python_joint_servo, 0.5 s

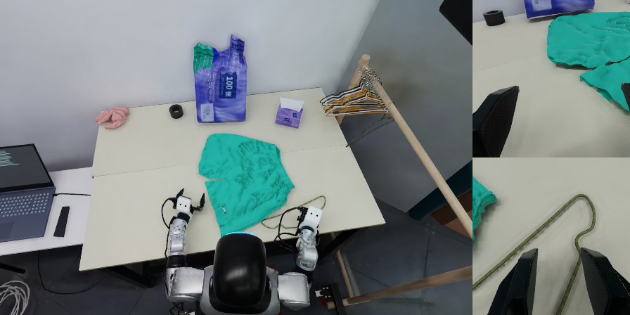R joints -2 -9 -23 -40 23 70 -14, 298 -258 51, 80 -26 -54, -33 -94 -2, 34. L joints -3 17 9 -2 -10 8 -20, 358 210 52, 97 -18 -16, -18 -98 -4, 82. Camera -93 5 1058, 53 3 -85, 6 -100 0
right.servo_j([-0.028, -0.156, -0.401, -0.694, 0.397, 1.215, -0.246])
right.gripper.move(0.034)
left.servo_j([-0.045, 0.300, 0.157, -0.040, -0.173, 0.137, -0.345])
left.gripper.move(0.082)

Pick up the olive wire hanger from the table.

right.servo_j([-0.120, -0.091, -0.460, -0.711, 0.395, 1.413, -0.364])
